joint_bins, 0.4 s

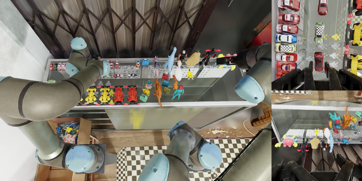R joints 45 -126 110 -96 -71 -41, 379 -368 436, 48 0 -88, -1 100 -1, 87. L joints 80 -70 112 -132 -90 -103, 553 339 52, 0 0 -100, -100 -5 0, 33. Camera -13 55 1033, 40 -2 -92, -2 -100 1

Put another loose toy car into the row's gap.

128 128 128 128 128 128 254 128 128 128 128 128 125 93
